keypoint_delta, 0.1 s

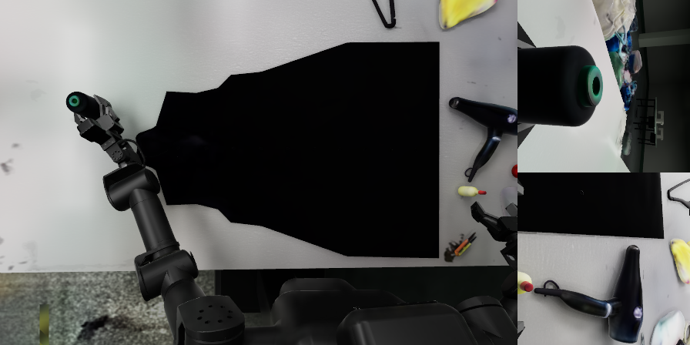R 761 815 -89, 3 70 71, 100 1 -5, 105. L -422 906 193, -60 26 76, 78 0 62, 62. Camera 968, 9 100 0, 100 -9 0

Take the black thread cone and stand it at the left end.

R506504496500502501509501497 L498509501468500475532500526
